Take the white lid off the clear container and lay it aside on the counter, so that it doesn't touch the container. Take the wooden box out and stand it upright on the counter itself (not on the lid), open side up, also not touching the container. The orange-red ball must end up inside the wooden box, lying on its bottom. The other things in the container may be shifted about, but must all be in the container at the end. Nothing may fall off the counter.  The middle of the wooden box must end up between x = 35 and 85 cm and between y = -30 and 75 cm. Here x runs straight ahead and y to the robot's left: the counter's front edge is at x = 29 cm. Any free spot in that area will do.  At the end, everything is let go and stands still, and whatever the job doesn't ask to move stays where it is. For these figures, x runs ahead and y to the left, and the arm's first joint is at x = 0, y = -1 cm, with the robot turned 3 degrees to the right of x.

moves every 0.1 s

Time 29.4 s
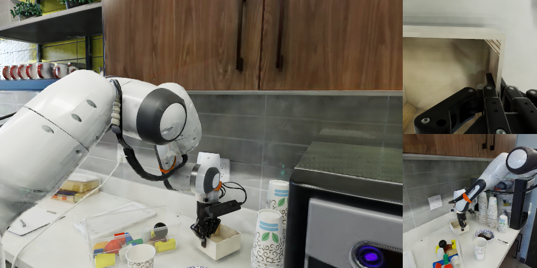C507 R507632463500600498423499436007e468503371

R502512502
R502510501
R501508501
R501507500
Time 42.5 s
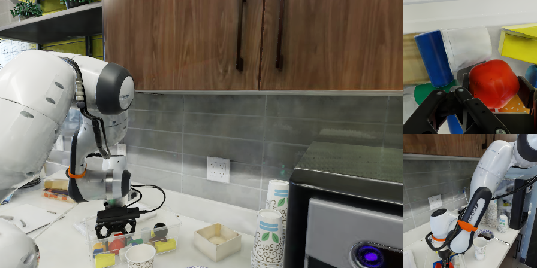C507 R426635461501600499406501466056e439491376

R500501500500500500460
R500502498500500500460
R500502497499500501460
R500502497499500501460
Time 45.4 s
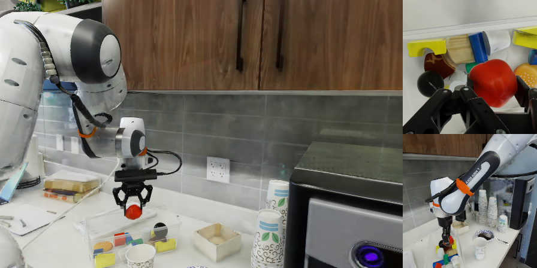C507 R442602462502600499405501469051e438477359

R540488507
R534489508
R535490509500501501490
R536491510
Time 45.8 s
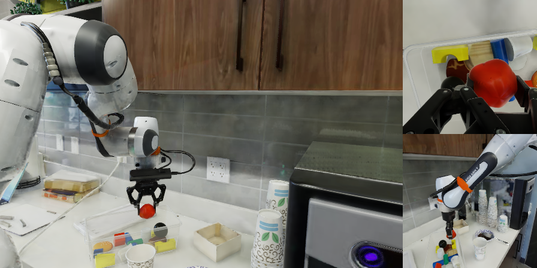C507 R454601463502600499404501471051e441478359

R540491512
R533491511
R535491511500500501490
R538491511
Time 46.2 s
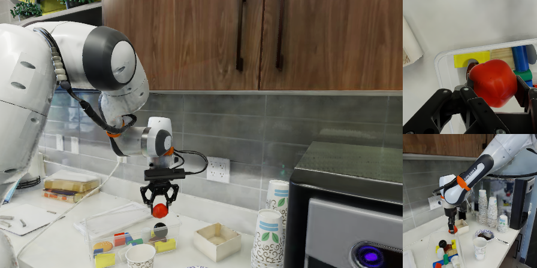C507 R464601465501600499404501472051e444480360

R542491512500501501490
R535491511
R537491512
R538491512500500501490
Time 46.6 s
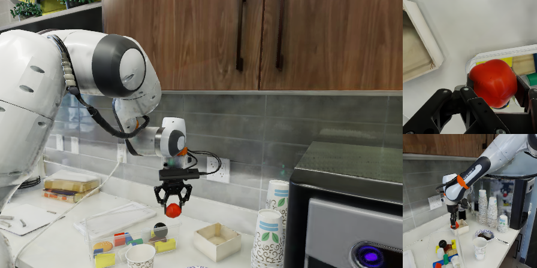C507 R478601466501600499403501474051e449483362

R543491513
R536491512
R537491512500500500490
R539491512
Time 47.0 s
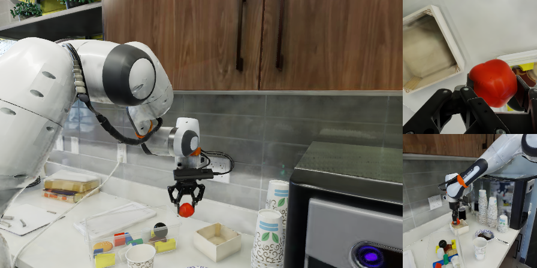C507 R489602468501600499403501475051e453487365

R544491513500500500490
R537491512
R539493512500500500490
R541494512500500500490
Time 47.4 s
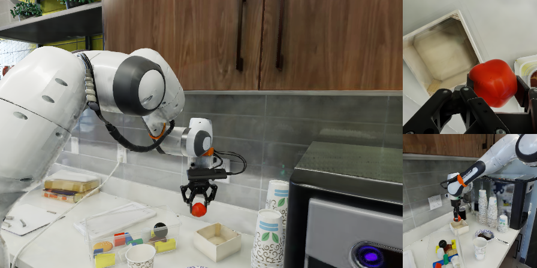C507 R501602470501600499403500477051e458491367

R545495513500501500490
R538495512
R534505512
R528513511
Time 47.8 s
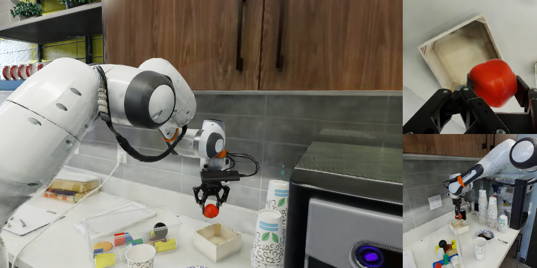C507 R512604471500600499402500479051e463497370

R524517510
R522516509
R519510509
R514506508
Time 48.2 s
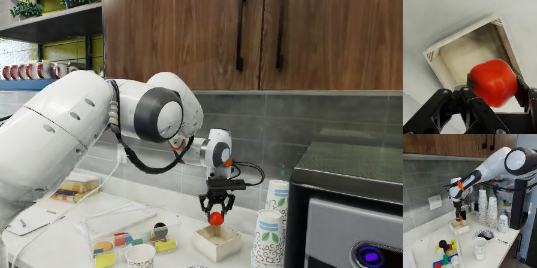C507 R517611472499600499402499479051e466503372

R510503508
R508501507
R507500507
R507500507
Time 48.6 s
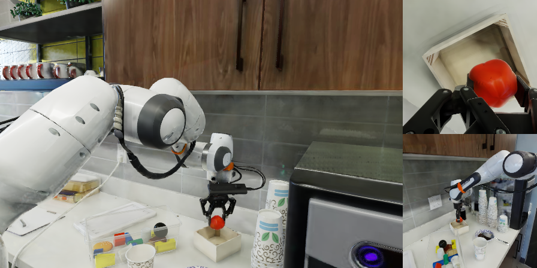C507 R518616472498600498402498479051e467506374

R507500507501499497490
R507500507501499497490
R507498507501499497490
R507495508501499497490
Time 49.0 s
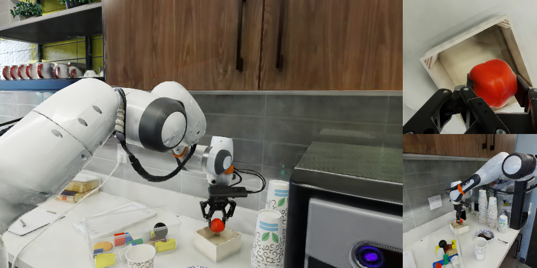C507 R518618472498600497402497479051e468507374

R507493508502499497490
R507491508502499497490
R506490507502499497490
R506490507501499497490
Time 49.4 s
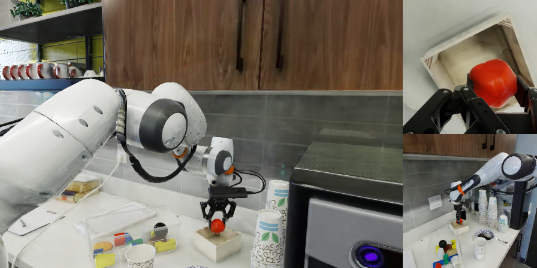C507 R518619473498600498402498479051e468508374

R506490506501499497490
R504491505
R502494504
R500497502
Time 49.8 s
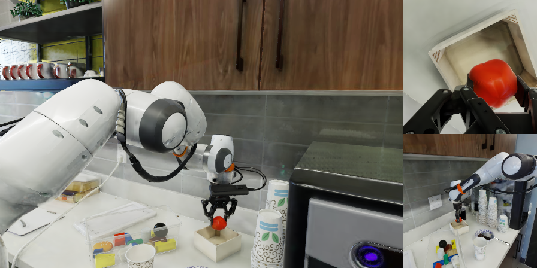C507 R519617474500600499402500479051e468508375

hold
hold
R500500498
R500499498
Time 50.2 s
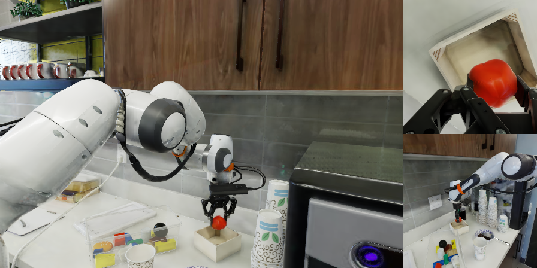C507 R519617474501600499402500478051e467508375

R500499498
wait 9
R499500498
R499500498
R499500498
R498512498
R498523497
R498532498
R501535501
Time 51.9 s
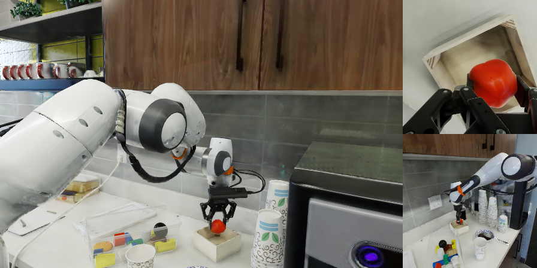C507 R519619472500600497402499478051e467508375

R502535505
R503531507
R503526508
R504518509
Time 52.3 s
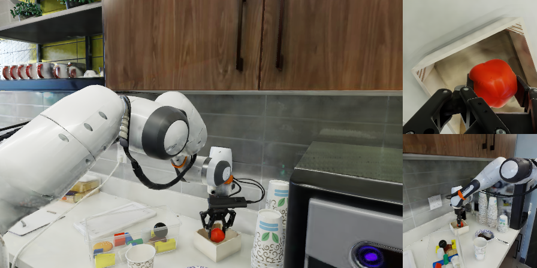C507 R518628471499600497402499478051e469511376

R504514509
R504513509
R504514509
R504516509
